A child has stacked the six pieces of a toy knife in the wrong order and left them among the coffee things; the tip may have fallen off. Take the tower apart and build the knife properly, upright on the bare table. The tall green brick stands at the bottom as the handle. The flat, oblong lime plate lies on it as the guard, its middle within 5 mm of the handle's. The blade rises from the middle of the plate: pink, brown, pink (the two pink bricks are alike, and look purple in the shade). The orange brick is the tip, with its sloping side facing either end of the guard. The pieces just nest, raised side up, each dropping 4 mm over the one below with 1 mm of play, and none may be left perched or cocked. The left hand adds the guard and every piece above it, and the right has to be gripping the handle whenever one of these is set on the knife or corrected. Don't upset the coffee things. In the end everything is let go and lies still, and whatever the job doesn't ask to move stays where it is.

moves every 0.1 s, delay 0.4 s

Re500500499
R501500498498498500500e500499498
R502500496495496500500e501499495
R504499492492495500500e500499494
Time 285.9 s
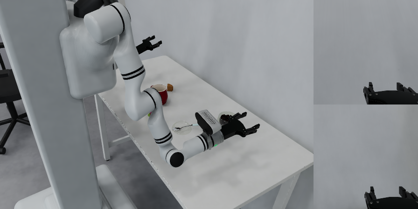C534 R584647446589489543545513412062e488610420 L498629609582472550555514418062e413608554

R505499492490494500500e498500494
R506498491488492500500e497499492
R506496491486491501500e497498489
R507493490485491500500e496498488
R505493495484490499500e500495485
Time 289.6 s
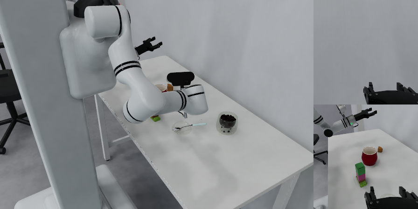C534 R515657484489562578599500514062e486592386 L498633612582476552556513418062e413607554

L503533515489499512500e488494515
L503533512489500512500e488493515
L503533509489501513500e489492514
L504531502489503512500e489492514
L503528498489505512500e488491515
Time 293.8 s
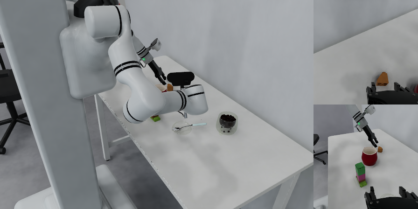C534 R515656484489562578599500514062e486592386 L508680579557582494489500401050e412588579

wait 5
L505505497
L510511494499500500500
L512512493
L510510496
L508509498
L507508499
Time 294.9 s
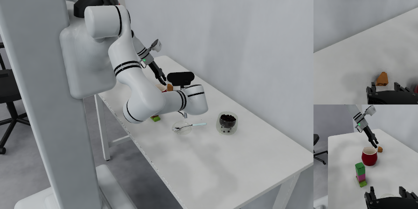C534 R515656484489562578599500514062e486592386 L509682578556582494488501401050e414589578

L507507498
L507507498
L506507499
L505506501500499500500
L502503501
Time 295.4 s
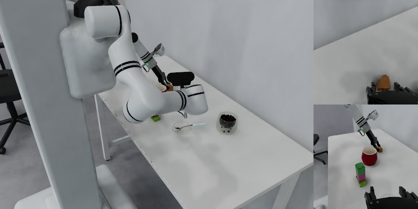C534 R515656484489562578599500514062e486592386 L513687577557582493488500401050e419592574

hold
L501499501500499499460
L501500501500499499460
L499501502500500500473
L499501501500500500480
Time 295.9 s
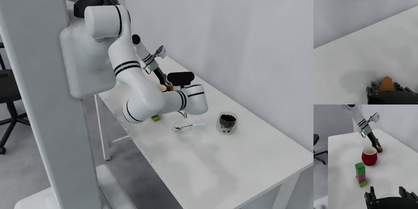C534 R515656484489562578599500514062e486592386 L515689577556582494488500401050e423594570

L499501500500499501480
L499501500500500500480
hold
hold
hold
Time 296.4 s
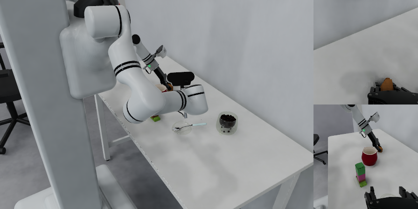C534 R515656484489562578599500514062e486592386 L516689577557582494490500401031e423594570

hold
L495497502
L492493505
L491490508501500500490
L493488508
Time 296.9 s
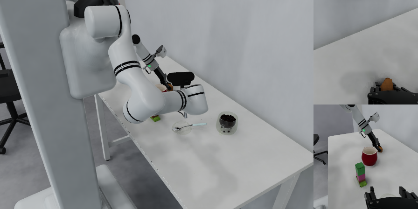C534 R515656484489562578599500514062e486592386 L516689577558582494489500401031e422594571

L483488508502503500490
L474488509502504499490
L463490510501505500490
L458490509501507500490
L452488505500509500490
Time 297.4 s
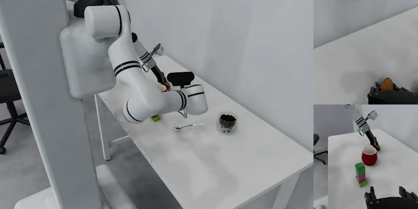C534 R515656484489562578599500514062e486592386 L511686578557582493488500401031e416592575

L446487500500511500490
L446490488499512500490
L451492479499513500490
L461496464498514500490
L470498457499513500490
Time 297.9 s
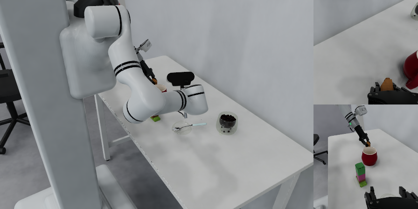C534 R515656484489562578599500514062e486592386 L491681578555582486472502404031e399588580

L484501447499514499490
L495502445499514499490
L511503443499514498490
L521504443500514498490
L526504449500511497490
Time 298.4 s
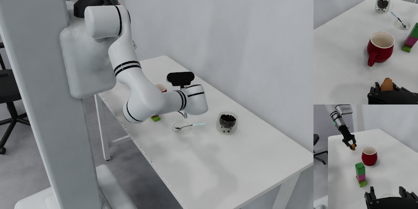C534 R515656484489562578599500514062e486592386 L470679564549582472451499413031e383585579

L524505454500510497490
L519507465500507498490
L516507473501505498490
L510509488
L506510497
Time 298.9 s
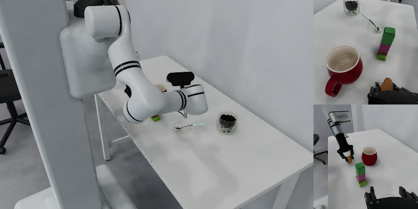C534 R515656484489562578599500514062e486592386 L473684534541582460432498427031e391591577

L504506502
L504500500
L502499501
L502500501
L502500501
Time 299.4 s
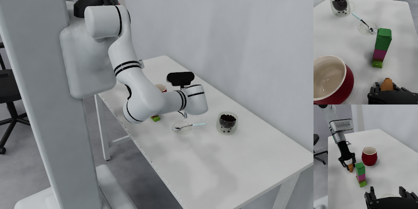C534 R515656484489562578599500514062e486592386 L477689525539582458427500431032e398596573

L502500501
L501500502
L501500502
R493506508498496500487 L501499502501500500515
R485512516497493499487 L501499502501500500515
R478517527495485498492 L496499508501501500512
R473520533492479497500 L492497515
R473520536491476495500 L488495522
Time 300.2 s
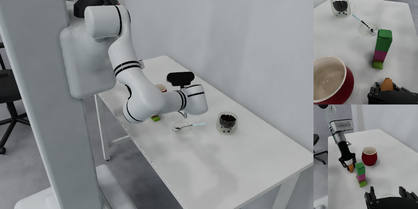C534 R515657484488562577599501515060e488592387 L478689525540582458428500431032e398596573

R473520536492476494500 L485494524501499501500
R481516528494482495500 L484490529500502501500
R487511521496489497500 L485488533500505500500
R494507510498495498500 L489488534499506501500
R497502504 L491488529499509501500
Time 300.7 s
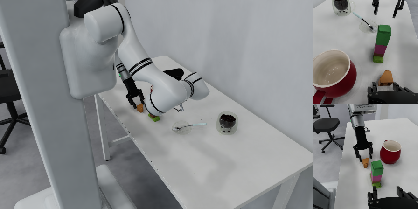C534 R503667495471571564592501540050e500595399 L474688530539582458426501432045e396594575

L497488522499507500500
L499491515499504500500
L500495507
L501498503
hold
